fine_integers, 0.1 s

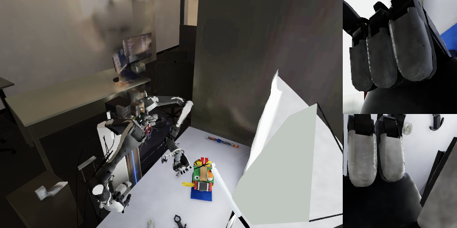R 229 -344 191, 33 92 -19, -10 23 97, 54, tips 32 114 77, 35 35 82, 22 77 10, 38 76 -3, 52 74 -17. L 386 -73 233, 54 -46 71, 72 -18 -67, 28, tips 33 -96 74, 33 -41 76, 21 -71 12, 35 -70 -1, 51 -70 -13. Camera 782 -809 1092, -45 72 -53, 85 53 0
22910,-34414,19103,1852,21883,17527,5376,3168,11366,7683,3474,3472,8236,2229,7732,970,3823,7569,-314,5178,7407,-1740,38620,-7304,23337,-2390,8820,-18214,2846,3273,-9592,7432,3341,-4095,7612,2123,-7090,1166,3549,-6993,-70,5112,-6957,-1263

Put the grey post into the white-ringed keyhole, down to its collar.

22906,-34415,19103,1852,21896,17530,5939,3175,11305,7682,3481,3546,8223,2233,7733,977,3827,7570,-309,5179,7407,-1739,37692,-7071,22013,-705,9759,-17768,3353,3282,-9503,7410,3344,-4142,7597,2126,-7090,1169,3555,-6993,-61,5112,-6957,-1263
